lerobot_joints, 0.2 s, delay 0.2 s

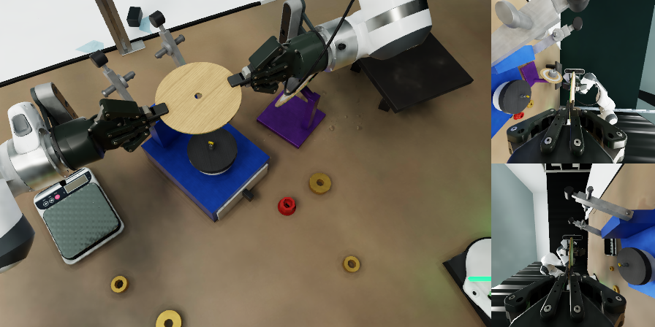R joints -11 19 26 -127 96 104 -56, 497 -143 307, -1 100 0, 0 0 -100, 5. L joints 10 30 -46 -117 -104 126 59, 496 -2 303, 2 -100 -1, 1 0 100, 5. Camera 136 4 788, 39 -18 -90, -42 -91 0
{"right_j1.pos": -11.3, "right_j2.pos": 18.8, "right_j3.pos": 26.3, "right_j4.pos": -127.3, "right_j5.pos": 96.5, "right_j6.pos": 103.7, "right_j7.pos": -55.9, "right_grip.pos": 5, "left_j1.pos": 10.0, "left_j2.pos": 29.9, "left_j3.pos": -45.8, "left_j4.pos": -117.0, "left_j5.pos": -104.0, "left_j6.pos": 126.4, "left_j7.pos": 59.1, "left_grip.pos": 5}

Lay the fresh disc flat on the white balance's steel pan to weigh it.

{"right_j1.pos": -11.4, "right_j2.pos": 18.9, "right_j3.pos": 26.3, "right_j4.pos": -127.2, "right_j5.pos": 96.4, "right_j6.pos": 103.5, "right_j7.pos": -56.5, "right_grip.pos": 40, "left_j1.pos": 10.0, "left_j2.pos": 29.8, "left_j3.pos": -45.9, "left_j4.pos": -117.0, "left_j5.pos": -104.2, "left_j6.pos": 126.3, "left_j7.pos": 59.1, "left_grip.pos": 0}
